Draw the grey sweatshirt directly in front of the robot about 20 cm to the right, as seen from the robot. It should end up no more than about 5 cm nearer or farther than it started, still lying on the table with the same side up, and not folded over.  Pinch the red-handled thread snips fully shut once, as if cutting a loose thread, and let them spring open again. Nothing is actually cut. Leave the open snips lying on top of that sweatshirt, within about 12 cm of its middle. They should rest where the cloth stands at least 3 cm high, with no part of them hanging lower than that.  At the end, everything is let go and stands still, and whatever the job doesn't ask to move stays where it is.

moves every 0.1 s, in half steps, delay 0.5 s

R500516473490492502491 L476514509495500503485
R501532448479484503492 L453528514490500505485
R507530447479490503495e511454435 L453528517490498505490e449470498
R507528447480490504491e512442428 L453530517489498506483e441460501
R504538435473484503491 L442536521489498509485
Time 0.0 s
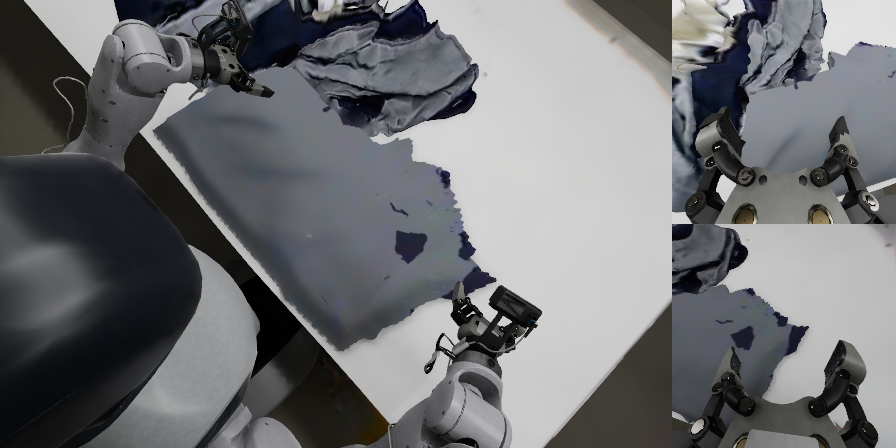C578 R575670250544556570584502446121e507683159 L460669375571561535544499410121e361676317

R508532443478488504494 L452530519490498505490
R505530446480488504491e504450453 L453528517490498505483e460468497
R503534439476486503492e505438446 L446532516489500506484e453458499
R503532445476490503495 L450530517491500508490
R502532446478488504491 L453530517489498506483
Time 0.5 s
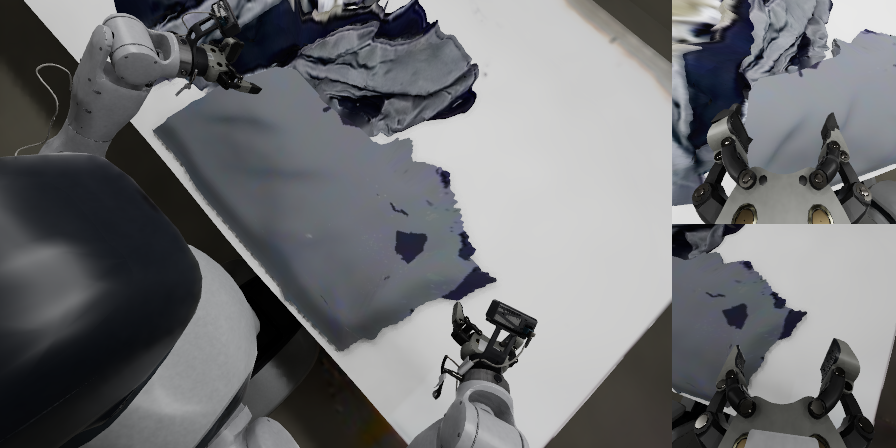C578 R575678238532569565591496459106e508675149 L448676379568567529544493411093e353671316

R502534440478484504491e504450469 L447532518489498506485
R505528449482488503494e503446466 L453528517490498505490e469464499
R503532445478488504491 L451526516490498505483e465456504
R502538438475484504492 L442534518489500509484
R502530449480488504495 L453530514489498506490
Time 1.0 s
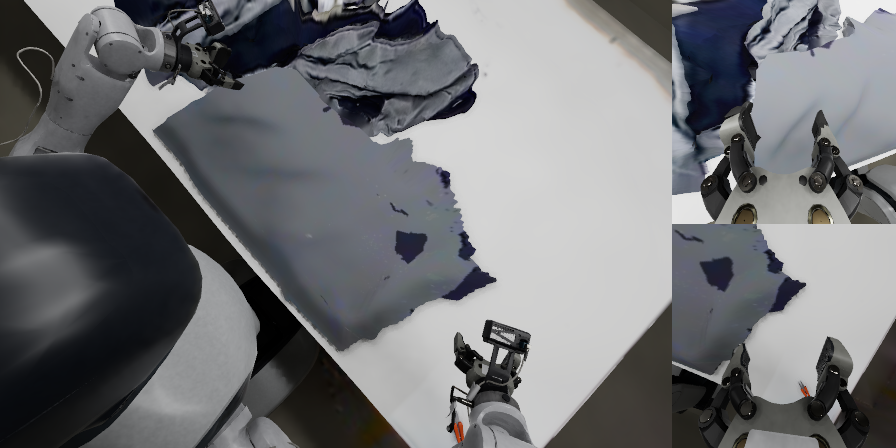C578 R575685225523581554595493471095e510664140 L437683383566572523545487411071e345665315

R501528450480488504491e506452481 L454528516490498505483
R502532440478484504491e507444480 L447530518489500506485e481462507
R501532445478486504494 L453526517489498506490e478456510
R501532445478488504491 L451530516491500508482
R502534440475484504492 L446536516489500506484
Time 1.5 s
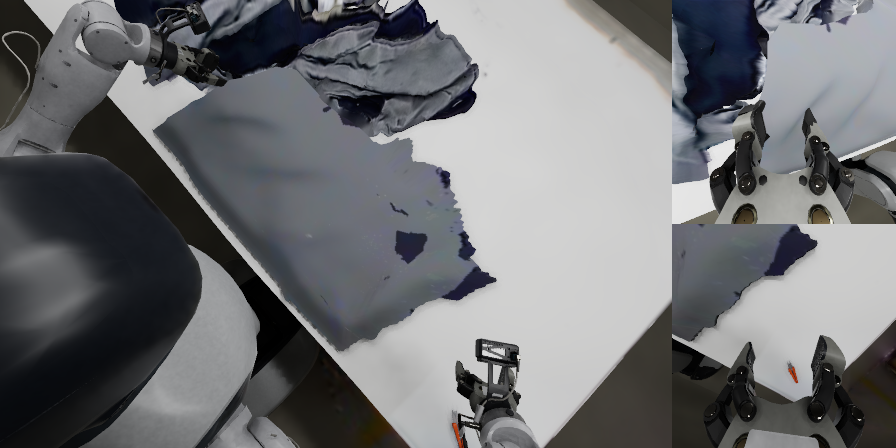C578 R575693210513591540599492486081e511654135 L424691387562577516546481413044e340659315

R503528452480488504495e508464494 L454532513489498506490
R501532450480488504491e508460494 L461540511489498506482e494466516
R500540439475484504491 L461550511486500507484e496460523
R498534451479488506494 L461548508488500508493
R500536457480488504491 L475550507495500503500
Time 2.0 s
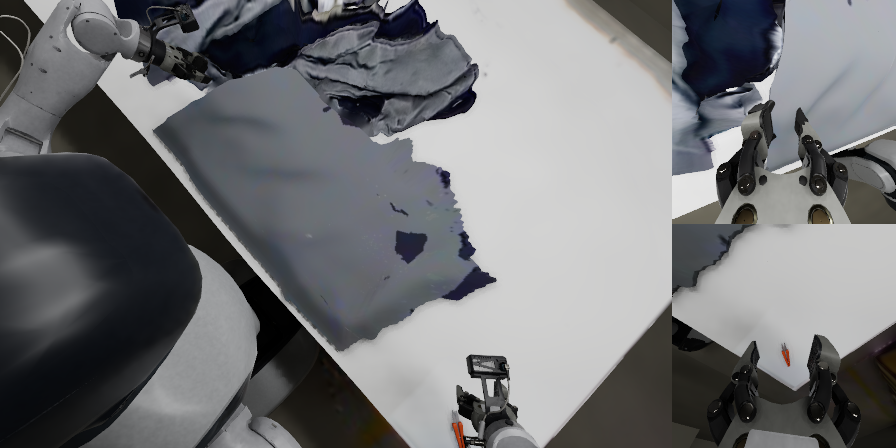C578 R576700197506597524600493500067e512647132 L413697391558581509547476415018e338653317

R503548452478484504492 L485558508
R497540460483488504495e513472503 L485550502
R498542466493496502495e503482497 L494548500
R499554462 L500550503
R496558459 L500554497
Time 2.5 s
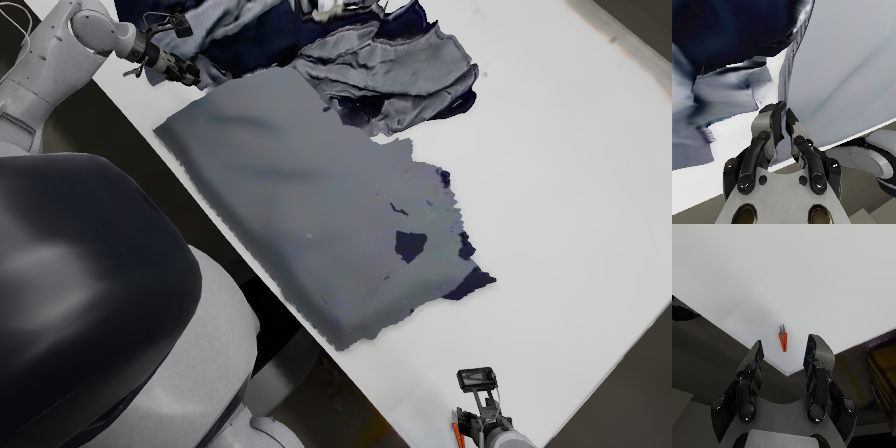C578 R576708186502600508599497513056e514641132 L405708394555583503548471417000e338649320

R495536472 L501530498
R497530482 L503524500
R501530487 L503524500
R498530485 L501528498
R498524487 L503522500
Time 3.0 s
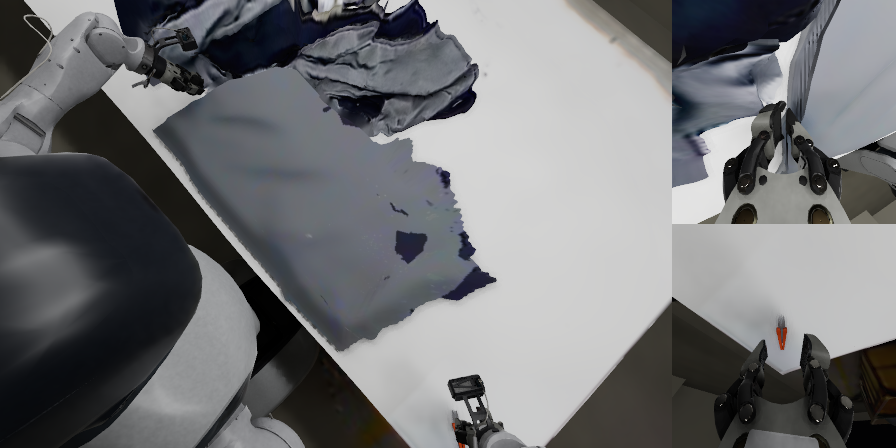C578 R577721177500600501598499518047e515638132 L403721394555584503548471418000e340651321

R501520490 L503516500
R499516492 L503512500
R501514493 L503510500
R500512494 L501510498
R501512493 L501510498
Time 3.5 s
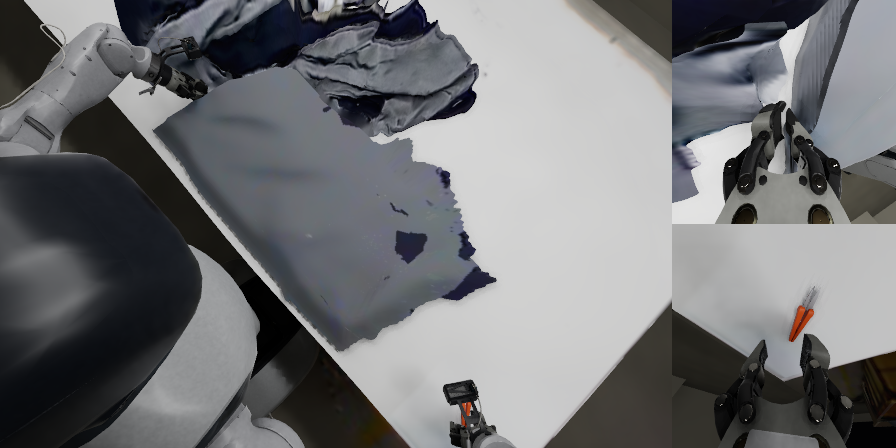C578 R576727174500600501598500518047e515637132 L403727394555584503549471418000e342654321

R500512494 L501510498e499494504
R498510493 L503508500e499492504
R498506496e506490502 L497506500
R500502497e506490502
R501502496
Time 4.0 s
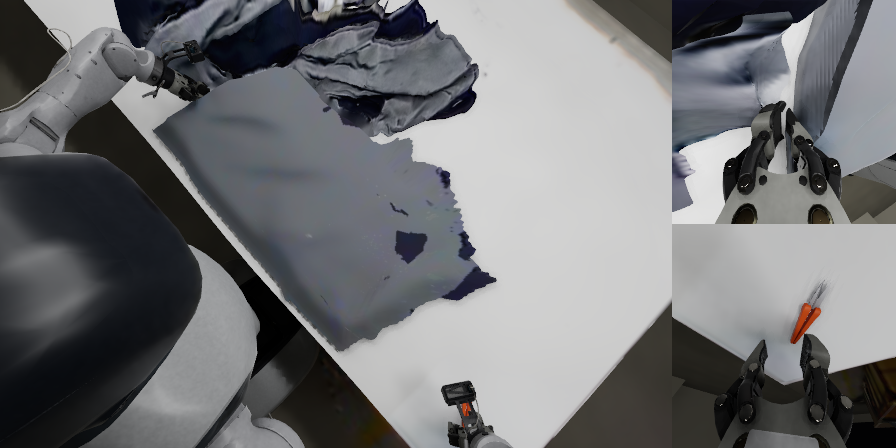C578 R577731173500600501598500518047e516637132 L403730394555584503549471418000e343655322

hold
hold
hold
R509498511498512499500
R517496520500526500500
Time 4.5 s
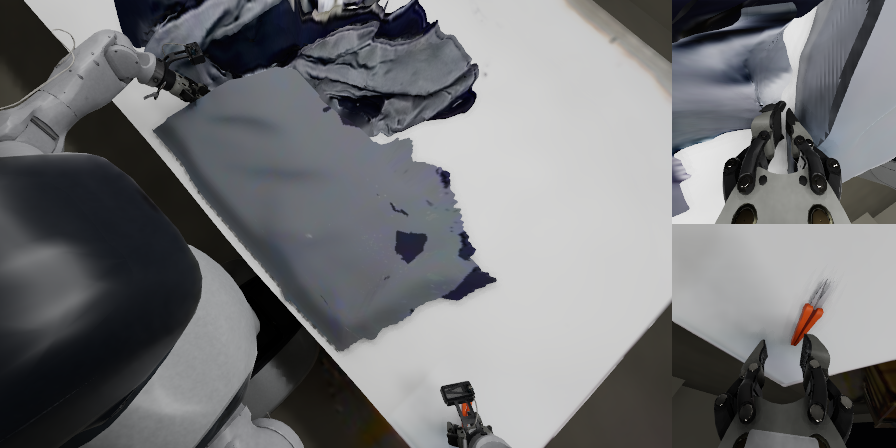C578 R576732172500600501598500518047e516636133 L403731394555584502549470418000e343654322

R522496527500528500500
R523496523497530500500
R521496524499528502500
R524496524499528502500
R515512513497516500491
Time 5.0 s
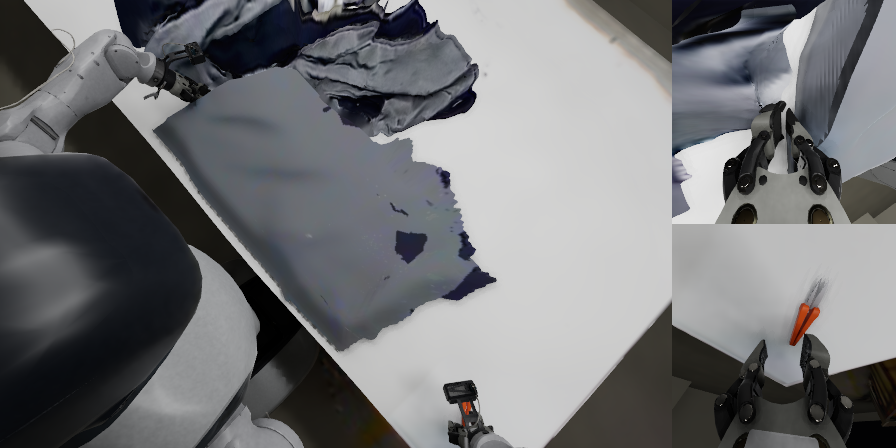C578 R578731174500600501600500508047e519634135 L403731394555583502548471418000e343654322

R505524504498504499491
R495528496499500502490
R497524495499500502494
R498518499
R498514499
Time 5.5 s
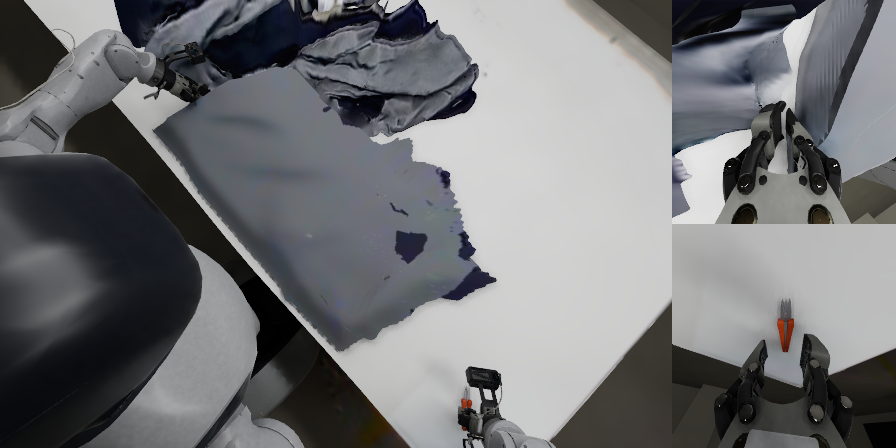C578 R584732180500600500599500484042e526631141 L403731394555583502548471418000e343654322

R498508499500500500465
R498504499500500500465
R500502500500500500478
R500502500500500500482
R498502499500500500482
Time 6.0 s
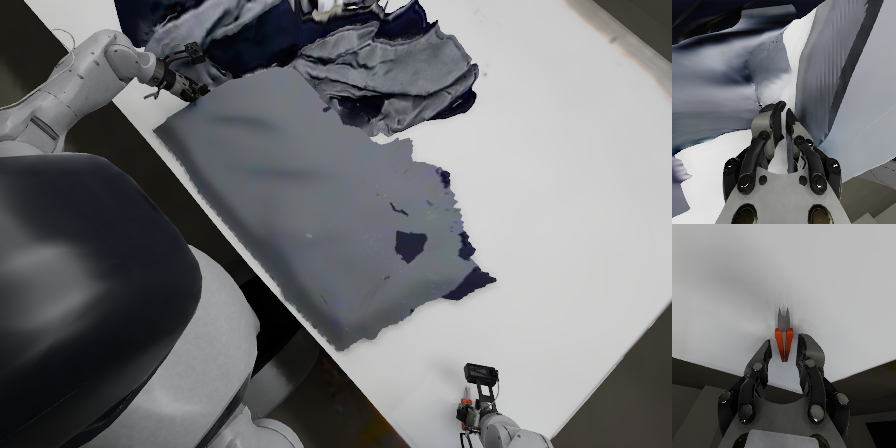C578 R583736180500600500599500484035e528630143 L403731394555583502548471418000e343654322

R498502499500500500482
R498454499
R498404499
R503374521505502497490
R501374530505502497490
R498402530505500497490
R499428526
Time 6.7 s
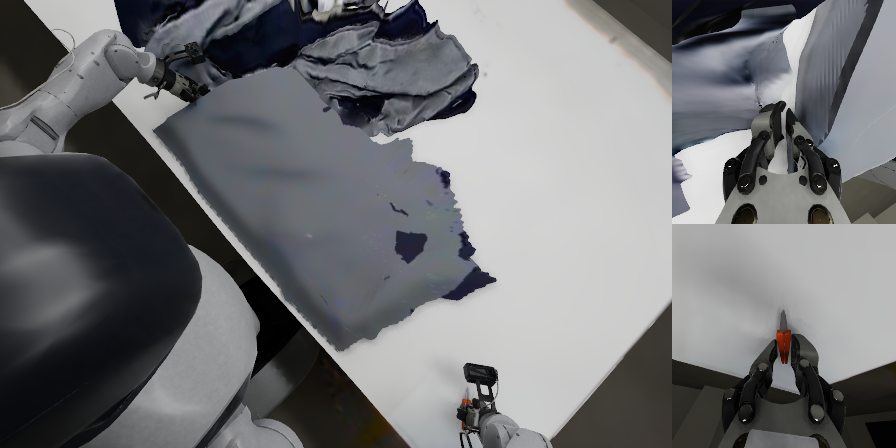C578 R582731178499600497599501485018e526631141 L403731394555583502548471418000e343654322

R498464514
R501486508
hold
hold
hold
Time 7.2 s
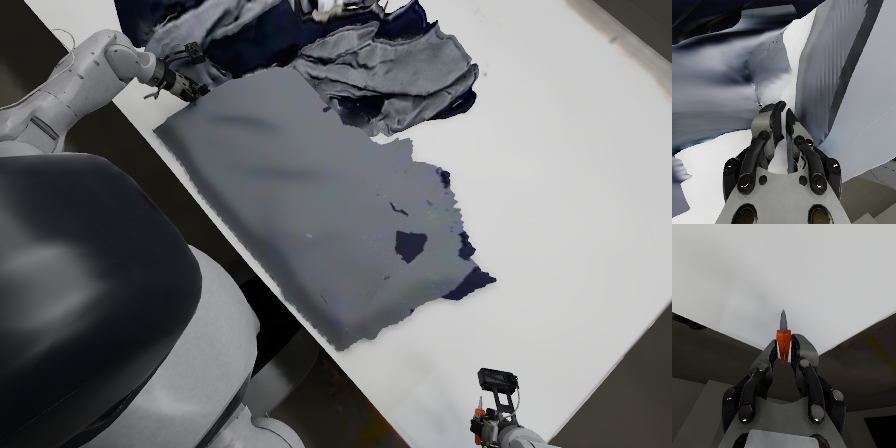C578 R581708182499600499599500484018e520633136 L403731394555583502548471418000e343654322

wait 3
R488498526 L523494480
R474498554 L544488462
R468500567 L555486450
R466502566 L550494443
R466502566 L548500439
R466502566 L546502439
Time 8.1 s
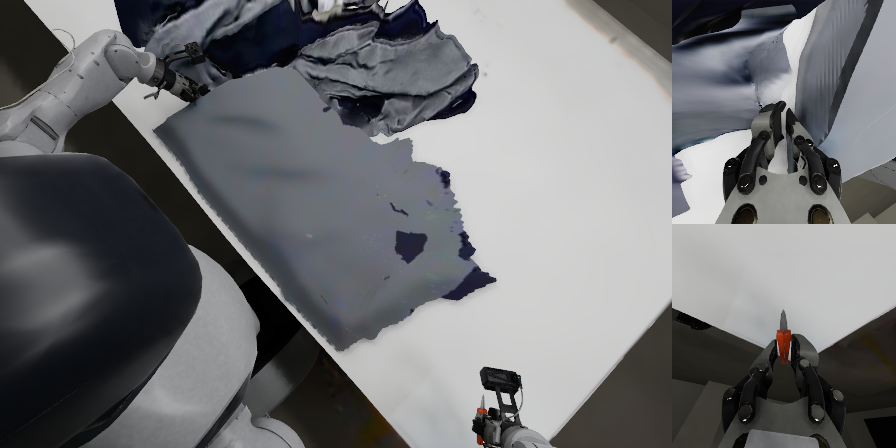C578 R581706185500600500599500483018e521633136 L405730393555584503549471418000e342655321

R466502566 L550502437
R466502566 L548502439
R464502565 L548502436
R464502565 L547504435
R466502566 L548504436
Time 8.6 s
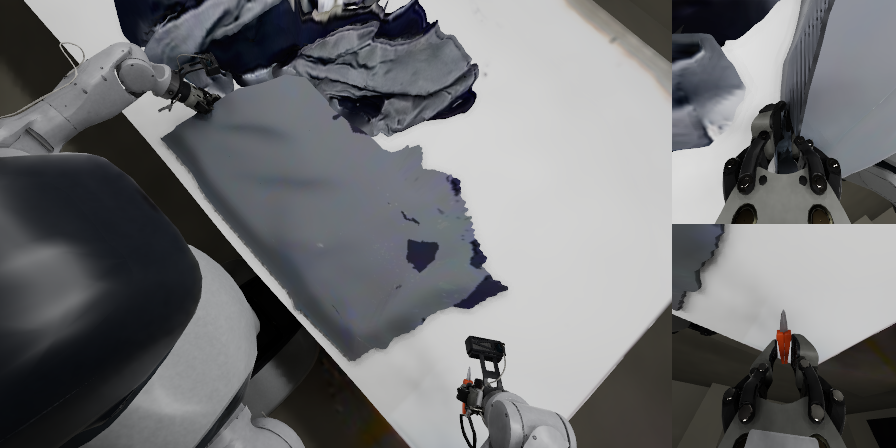C578 R573706202500600500599500483018e525630141 L417728381555584503549471418000e339656317

R466502566 L548504436
R466502566 L548502436e506524481
R465500567e528458559 L551500436e509526484
R466500566e527456563 L550500437
R471498563 L534500455
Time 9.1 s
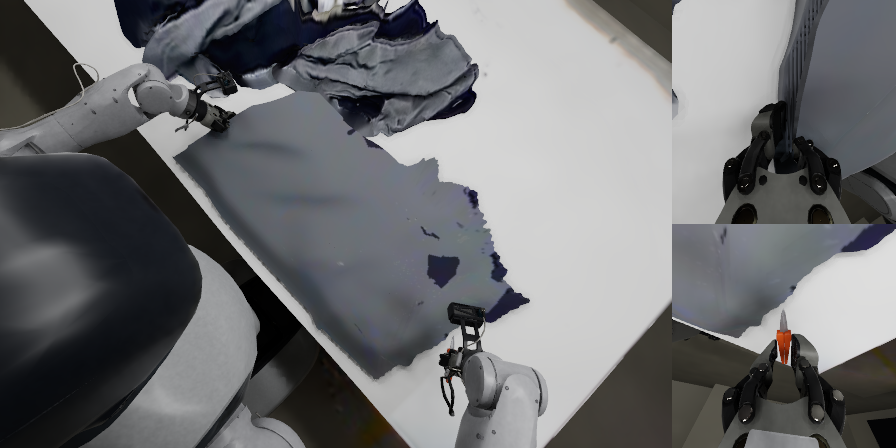C578 R565706218500600500599500483018e532624150 L429728367555584504549471418000e338659313

R469500566 L518500473
R469502566 L510500485
R470500564 L497474497
R470500561 L482448511
R470502561 L472434523
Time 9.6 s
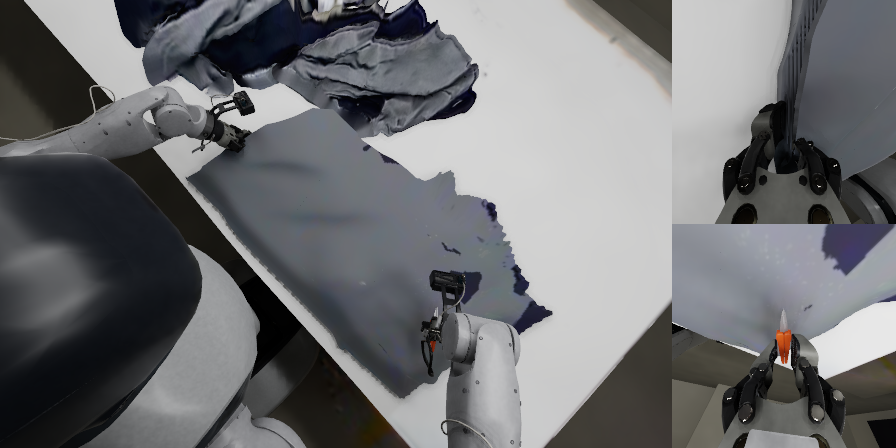C578 R556706235500600500599500483018e538617163 L441729353555583503548471417000e340662310

R479502545e505484549 L478454516
R479502545e502484549 L484452512502498501526
R478502550 L485440508500500500526
R471500560 L484426512500500500520
R477502544 L486448509500500500505
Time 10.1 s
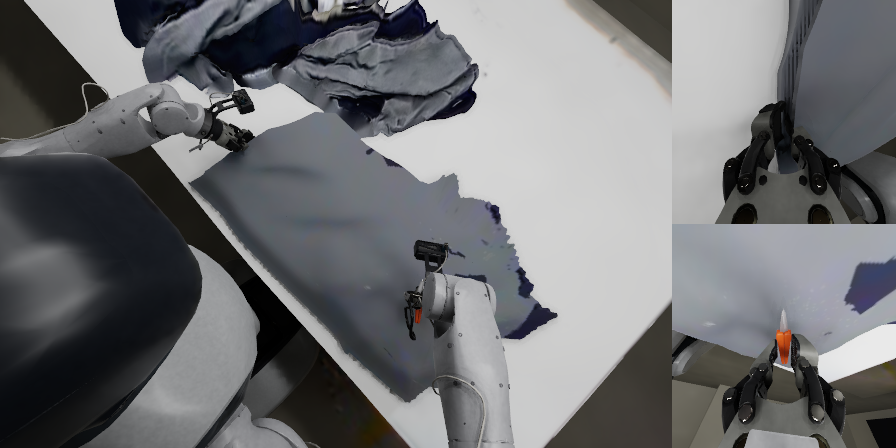C578 R548705251500600500599500483018e542613178 L439720354555583502548470418000e338661310

R476502548 L489448509503500500525
R473504558 L486440507500500500524
R468502567 L488426511500498500515
R480502541 L491456508
R480508541 L499482504e489472509
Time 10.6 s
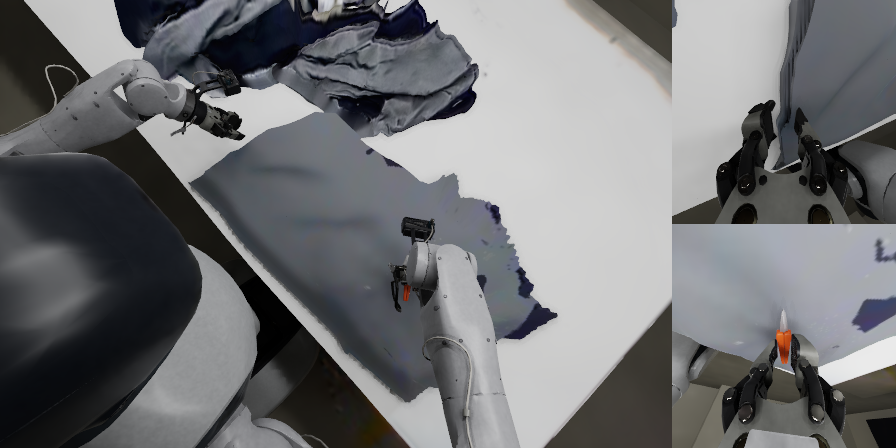C578 R542705262500600500599500484018e542611191 L435706357555583503548471418026e336657310

R478514547 Le488468508
R477512541 L496504499
R484516531 L497504497
R488522526
R487522523
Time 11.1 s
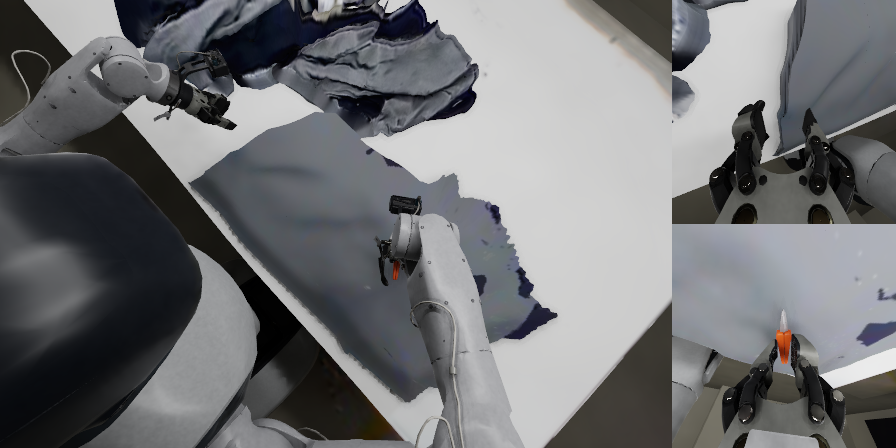C578 R537706274500600500599500484018e541612203 L433694359556583503549470418049e335655311

R490518518 Le493478505
R492514515e491496522 Le492476506
R494512510e491492519
R499510507
R500510506
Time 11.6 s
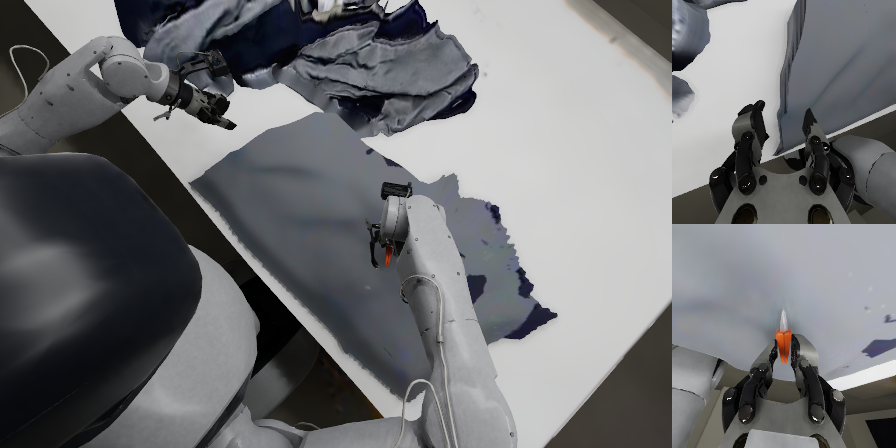C578 R533710282500600500599500484018e539614211 L433695359555584503549471418049e334651312

R499514504
R497514503
R497514503
R500510503 Le497486503
R502506501e496494507 Le497488503
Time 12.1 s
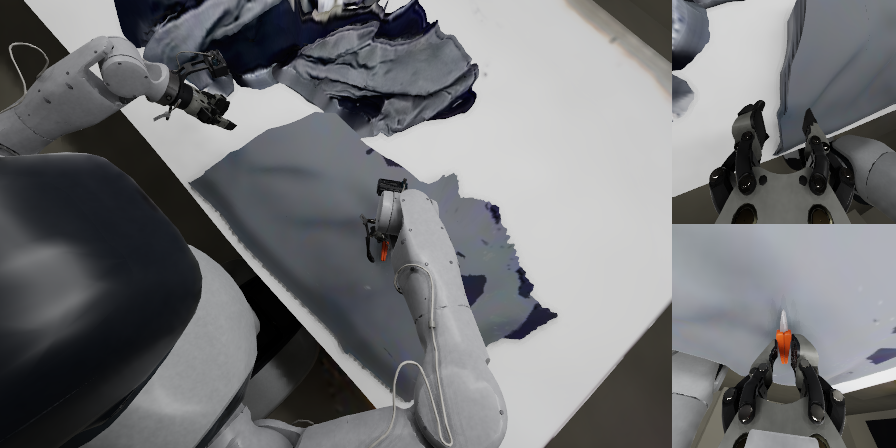C578 R531712285500600500599500484018e538614215 L433695358555584503549471418049e333649313

Re496492505
hold
R502500501500500500524
R502500501500500500524
R500500500500500500520
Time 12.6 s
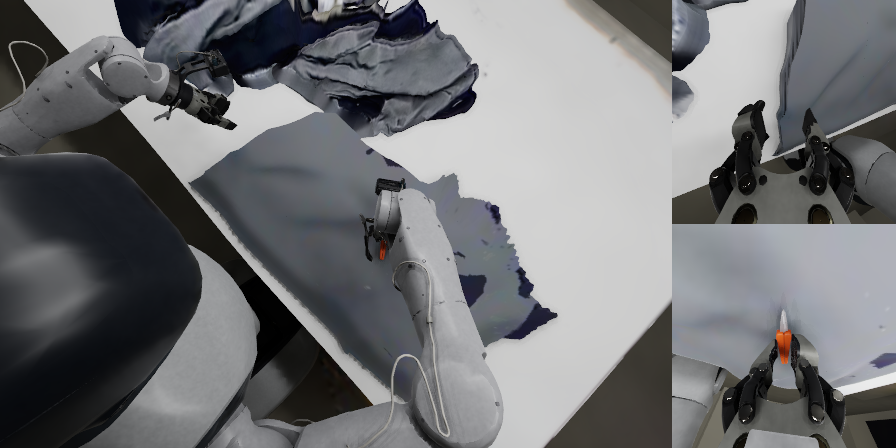C578 R531714286500600500599500484018e538615217 L433695358555584503549471418049e333648313

hold
hold
hold
hold
R504452495500500500514
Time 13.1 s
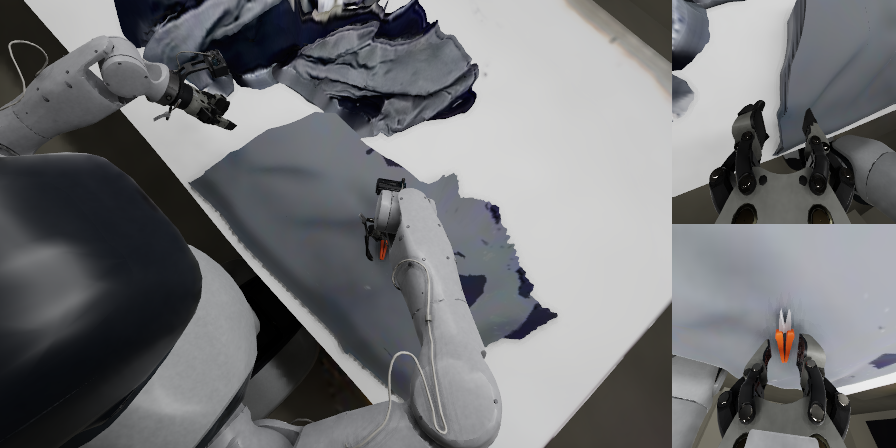C578 R531714286500600500599500484040e537614217 L433695358555584503549471418049e333648313

R506402490500500500514
R517380480503500500523
R520386465503500500516
R517432475503500500510
R507474495
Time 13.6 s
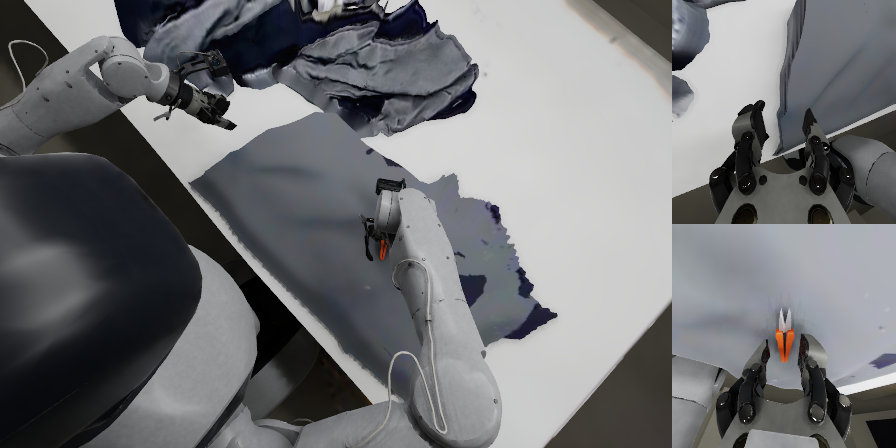C578 R531712285499600498599500484045e537612215 L433695358555584503549471418049e333647313

hold
hold
hold
hold
hold
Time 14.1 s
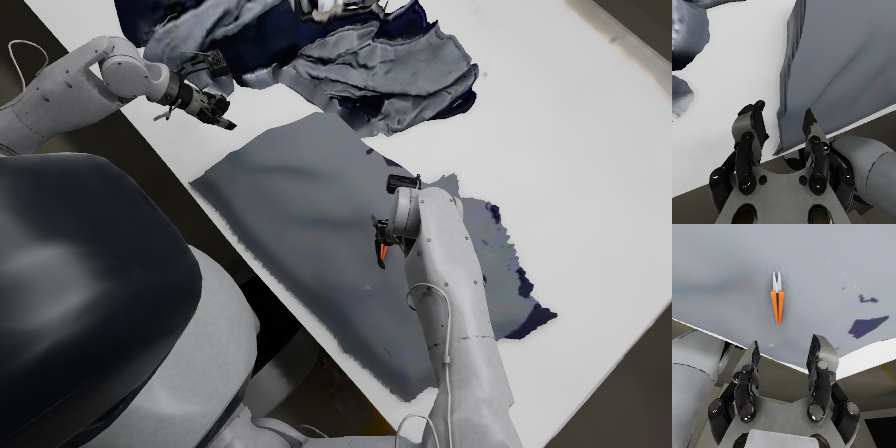C578 R534691280499600500599501485069e538602206 L433695358555584503549471418049e333647313

hold
hold
hold
hold
hold
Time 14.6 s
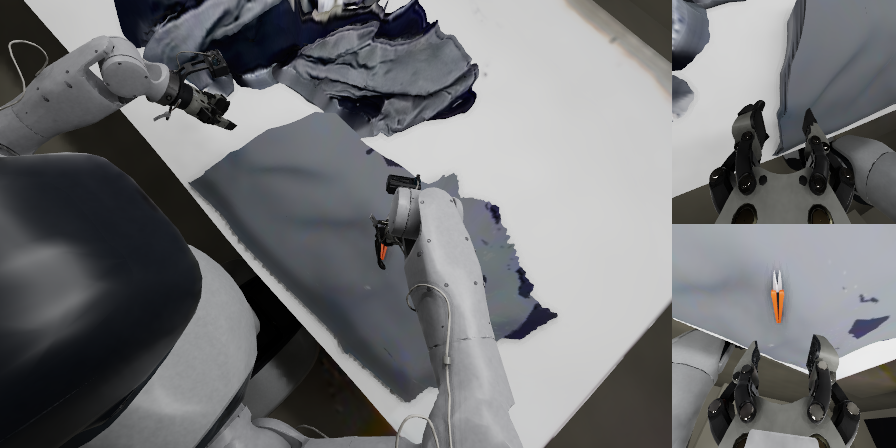C578 R534691280499600500599501485069e538602206 L433695358555584503549471418049e333647313

hold
hold
hold
hold
hold
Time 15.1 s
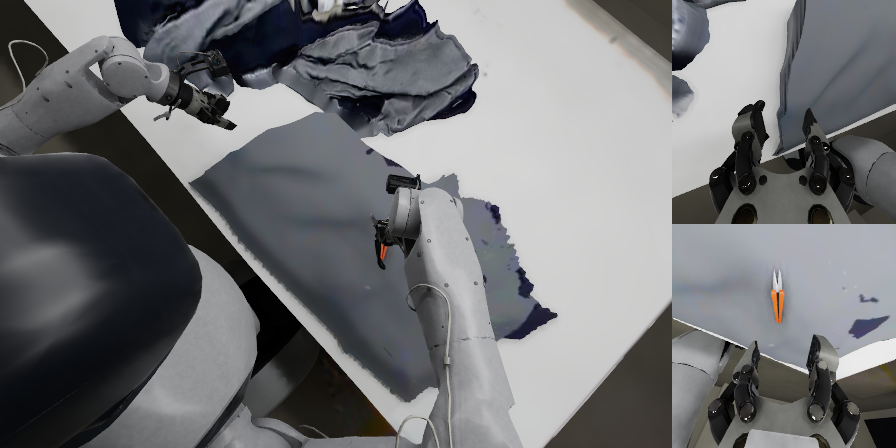C578 R534691280499600500599501485069e538602206 L433695358555584503549471418049e333647313

done
